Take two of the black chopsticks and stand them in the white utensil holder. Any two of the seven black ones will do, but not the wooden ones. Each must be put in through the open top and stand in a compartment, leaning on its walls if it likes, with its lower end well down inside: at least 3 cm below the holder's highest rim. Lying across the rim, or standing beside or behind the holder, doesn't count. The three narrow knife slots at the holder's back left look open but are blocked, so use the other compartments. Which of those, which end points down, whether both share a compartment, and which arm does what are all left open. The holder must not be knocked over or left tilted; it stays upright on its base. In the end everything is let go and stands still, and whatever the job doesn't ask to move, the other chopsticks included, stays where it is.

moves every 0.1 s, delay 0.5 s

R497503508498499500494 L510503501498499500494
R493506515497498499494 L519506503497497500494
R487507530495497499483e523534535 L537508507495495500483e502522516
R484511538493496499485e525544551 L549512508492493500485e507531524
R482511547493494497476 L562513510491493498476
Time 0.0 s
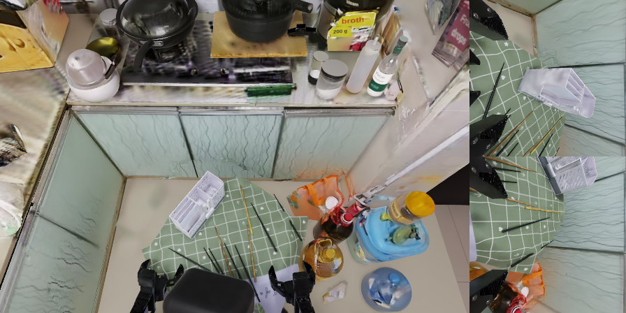C561 R550790297490557581599499513082e562721167 L439791299514557581599498484083e419721169

R480515548491495497482 L565514512490491498482
R479516550490494497477 L565516512489490498477e547536540
R479517550489494497483e499532588 L565516513489490497483e523538553
R480519549488493496478e498520591 L564519513488490497478
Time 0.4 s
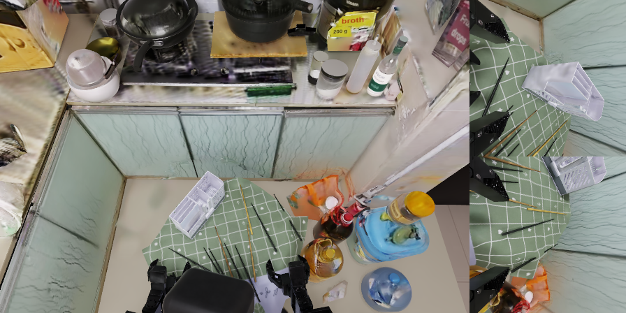C561 R548795301488563577599500515076e566728172 L444795299507562578600500491076e421725172

R483521549488493495485 L562521513487489497485
R482524546486493495482 L560523514486488495482e503527580
R481526542484492494488 L556524513486487495488e503519584
R486524535486492494490 L542522512488489496490
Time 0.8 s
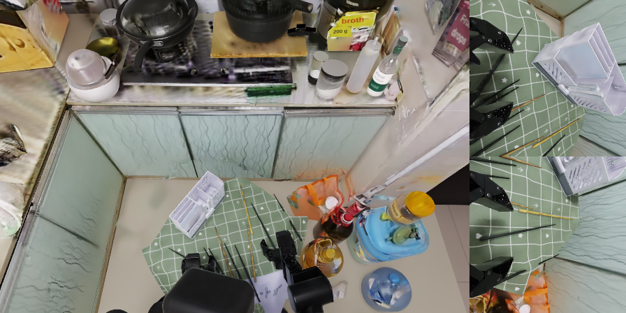C561 R540803321485575564597499524048e569748205 L470803301496576565600499507048e437741187

R490521527488494494494 L533519509490491496494
R494517516491495495500 L521514506492493497500
R495512511493496497500e500482534 L514509505494495498500
R498508506496498498500e504486522 L508505503497497499500
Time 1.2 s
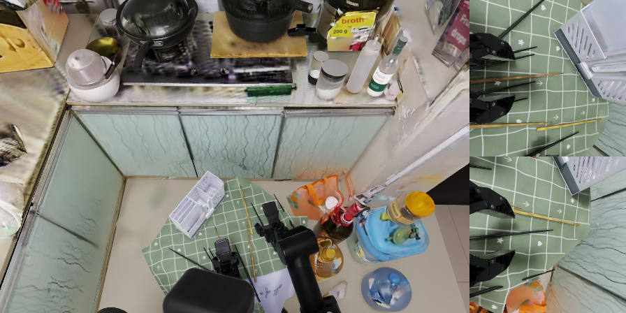C561 R534811337484586549595499533029e567752236 L492812303490587549597498524029e441752211

R504504506498499497500 L504503502499498500500
R502502502 L502502500e497499509
Le497499507
hold
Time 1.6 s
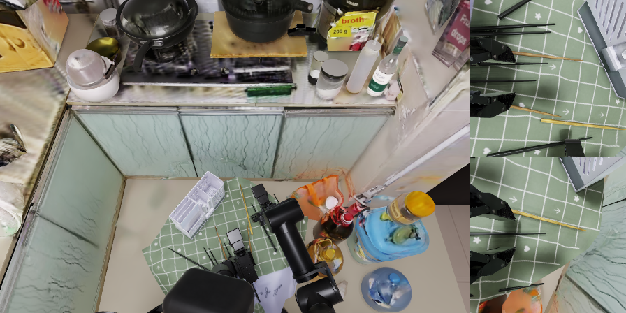C561 R528821349486594530591500542019e564745262 L506821305489595531592498540019e444754235

hold
hold
R499504500 L498504502498501499500
R498507500498499499500 L496507504497501499500
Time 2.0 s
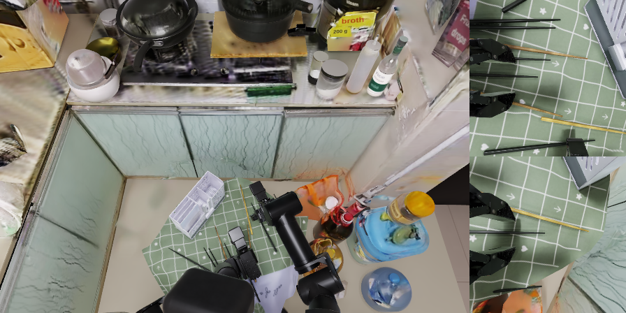C561 R529822350488595527590499544019e564741268 L508822306489595528590498543019e444754240

R498510499 L495509505
R498509501 L498510503e493499511
R500508500e505496505 L499508501e492498512
R500505500e506495506 L499504502
R505502502500500498481 L501501501500500499481
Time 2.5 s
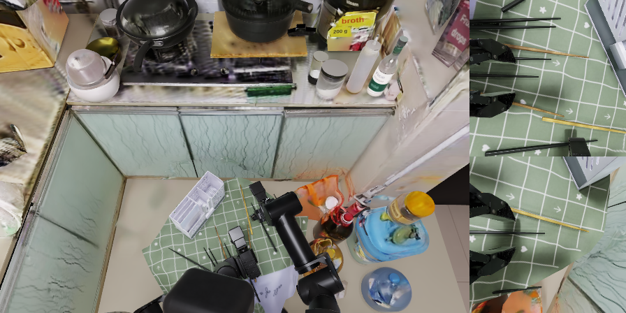C561 R529823350488596526590499544019e564741268 L508823306489596527591499542019e443754241

R502501501500500499481 L501500500500500499481
R500500500500500500488 L501500501500500500488
hold
hold
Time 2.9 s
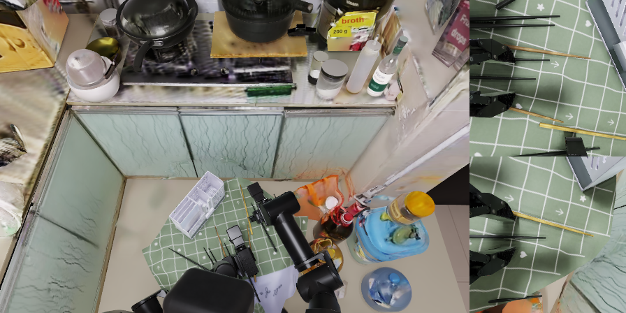C561 R527827350488596525590500545019e564740270 L506827307489596526591499542019e441753244

hold
R499490500501500501496 L499490501501501500497
R499480501 L499481501
R498463504509500504496 L497467503508504503497
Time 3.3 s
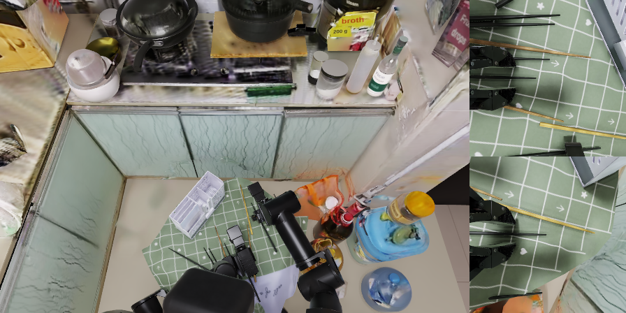C561 R529827350489596525590499544005e565739271 L507827307489596525591499542004e441753245

R495451506516500507496 L493457506514506506497e510504462
R491445504518500509496e529510467 L489452504516507506497
R485441506519499511496e526506470 L485451505517507506497
R485440511520500510496 L480450509518507506497
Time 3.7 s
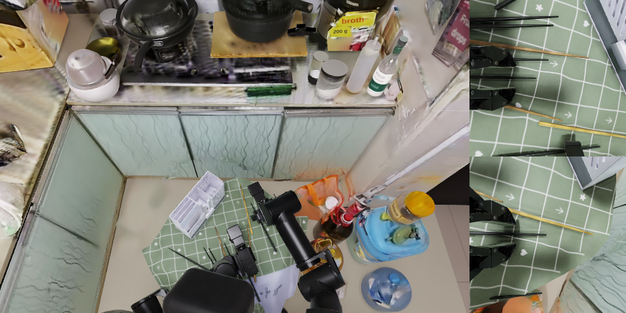C561 R528825350488596525589500545005e566740269 L506824307489596526591499541004e441754244

R481441510520500510496 L479448511519508506497
R476443510519499510496 L477448512519509505497
R476444512519500510496 L476448514520509505497
R472446513518500510496 L474447517520509504497e467496490
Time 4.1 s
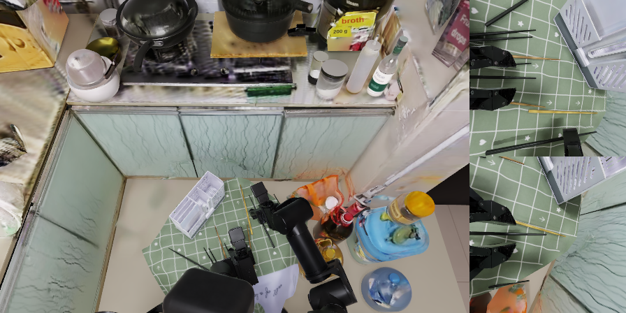C561 R525808351480589541589499545005e573743261 L504809310486589544594499533004e442755234

R470448513517500509496 L474447517520509503497e468494485
R465450515517500509496 L468451516519508503497
R462452515517499510496 L466452517519508503497
R459457516517499509496 L466451519519507502497e454483494
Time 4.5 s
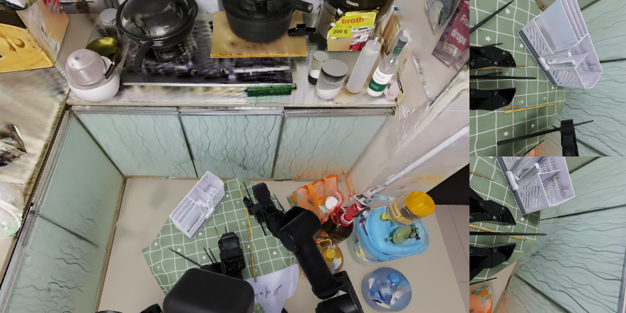C561 R516781357467567567589499545005e577745251 L494785316486570570598499521004e429755230

R457459518516499509496 L466450521519507501497e455479492
R453463518515499509496 L463454519518507501497
R453466520515499509496 L462454520518506501497
R455475518513499507496e478498520 L466461518515505501497
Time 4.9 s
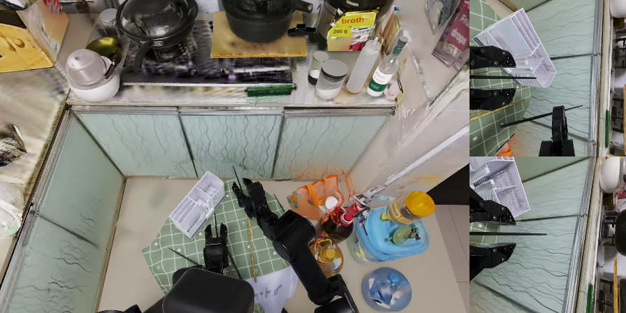C561 R506762364462546580590498544005e576747248 L485767323494550587600498509004e416752228

R460482517511499506496e481495521 L470467516513505500497
R471489513508500504496 L477477512510504500497
R478494510506500503496 L481485509507502500497
R487498507503500501496e497494513 L489491505504501500497
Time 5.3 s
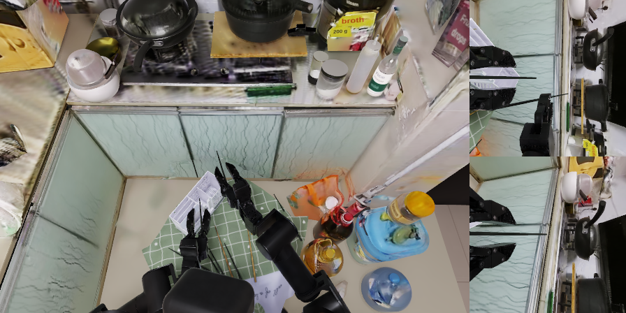C561 R487741373457516589590499544005e567749252 L470745332505521598600498495004e394742228

R491499504502500501496e505492514 L493494503
R497498502 L497498501
R498501500
hold
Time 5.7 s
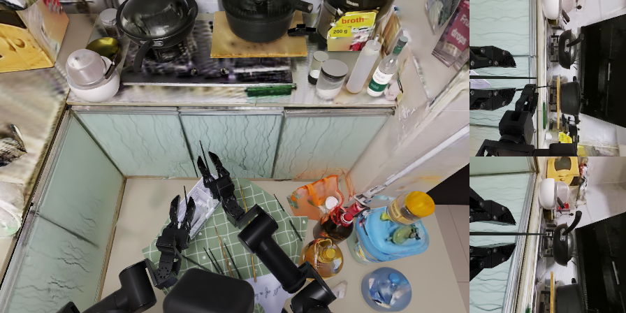C561 R473734379455499589589499545005e559747259 L460732339512504599599498488004e380731228

hold
hold
R501510500
R502520499
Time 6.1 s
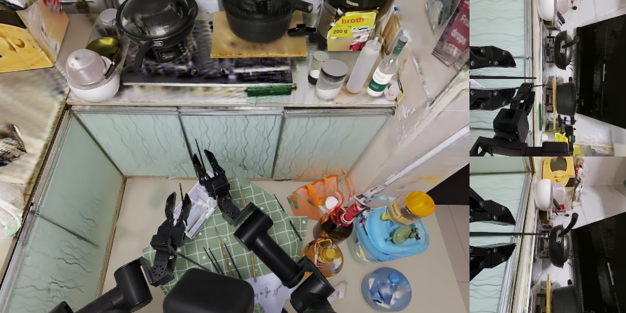C561 R470733381455496589589499545005e559746262 L458731340512502599599499488004e378728228

R502539496
R502549494e504502494
R502558493e501502495
R503559494
R502551495
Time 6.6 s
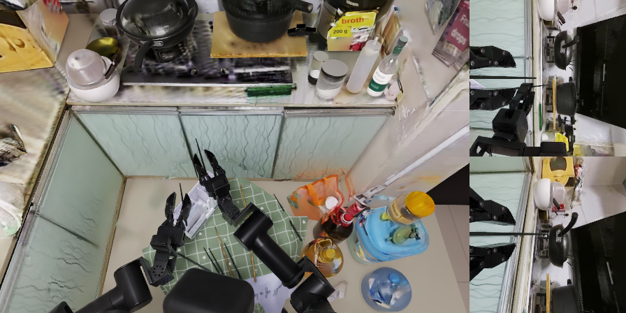C561 R470735381456495589590499544005e559746262 L458731340512502599599499488004e378728228

R501544495
R501529496
R500522497e498498505
R499514498e501497507
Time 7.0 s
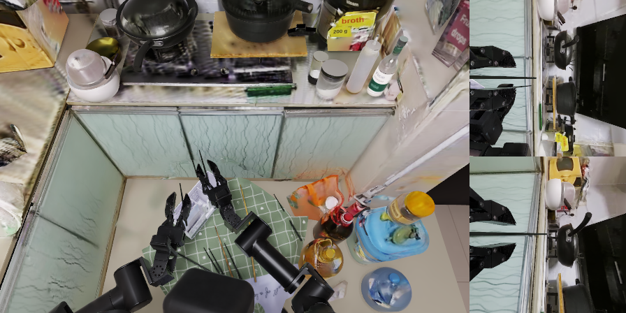C561 R472753379456495589590499544005e559747259 L458730340512502599599499488004e378728228

R499508499
R500503500500500499520 L503496509502502500497
R499501500500500500520 L506491518504503500497
R505498490499500499517 L509486534508504499497
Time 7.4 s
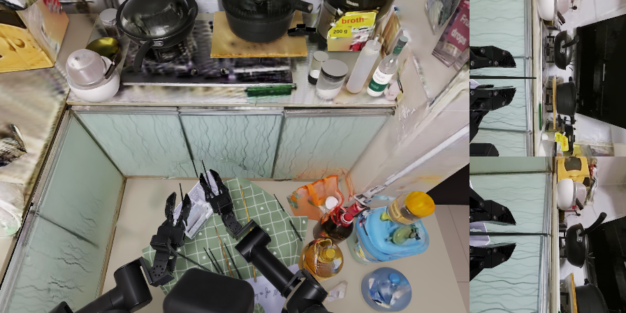C561 R472768377456496590590500544005e555748258 L458730340512502599599499488004e378728228

R512497479497500498507e532499492 L513484544511505499497
R527495464495499498500e554497481 L513499547511505498497
R535491454495498497500 L514514545510505498497
R539491458495499498500 L508539526505503499497
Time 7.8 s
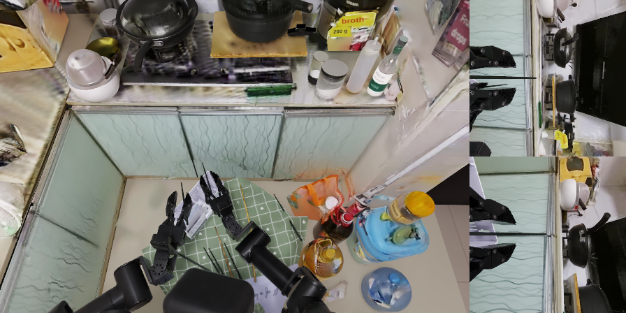C561 R472771377456496590590499544011e557748259 L459730342514500599599499486004e379729229

R537491466495499498500 L502552507e526519493
R530493478496499499500 L501561498e526518487
R523496486498500499500 L500562496
R513498492e511496489 L500551497
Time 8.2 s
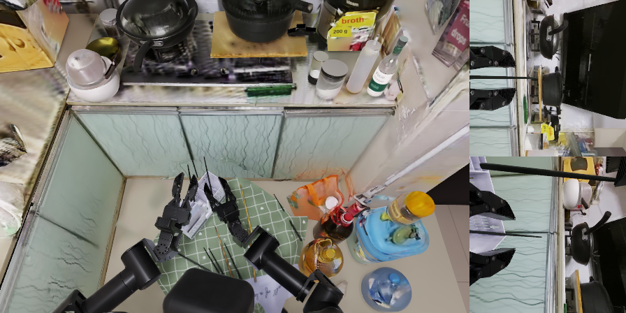C561 R481770367456502590590498544022e570747254 L464727358522486596597499478004e387737236

R508500495 L502543497
R503500498 L502530498
L502522499
L502512500
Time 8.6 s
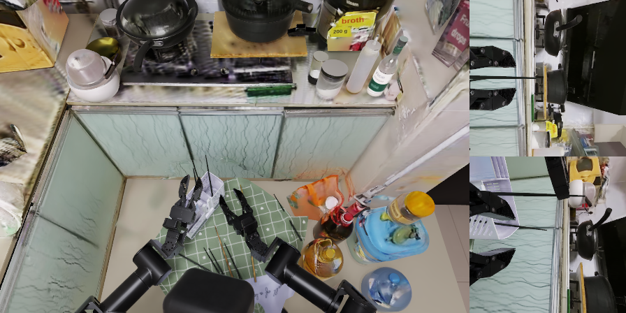C561 R494768356456509589589499545022e587742245 L466744362524482595597499475004e397744236

L502507500
L502502500
L502500500
L503500500
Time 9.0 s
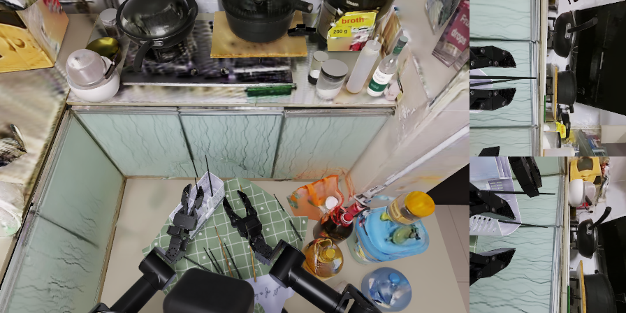C561 R498767354456510589590499544022e590741242 L465761361523483596597498476004e404748235

L503500501
L502500501
hold
hold
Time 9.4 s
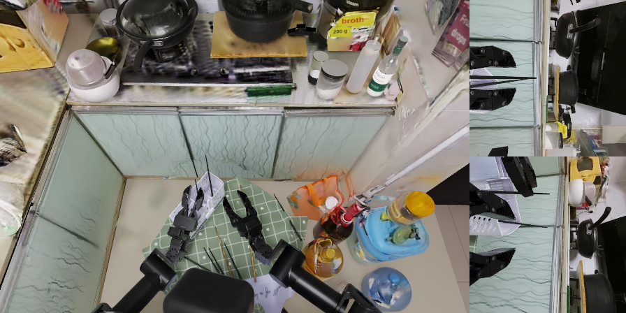C561 R498767354456510589590499545022e590741242 L465765361523483596597498476004e405748235

hold
L501500500500500500521
L501500500500500500521
L501500500500500500517
L500500500500500500507
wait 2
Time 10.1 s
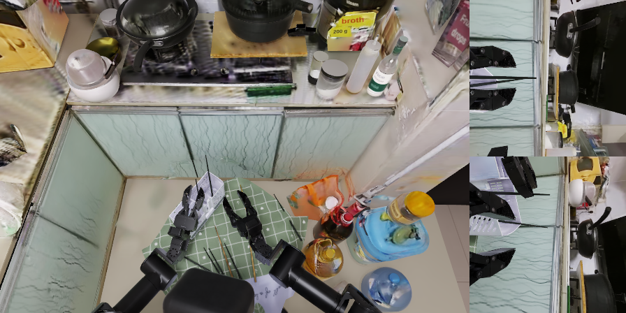C561 R498767354456510589590499545022e590741242 L465765361523483596597499476004e406749235

hold
hold
L498498492499500501500
L497497483498500501500
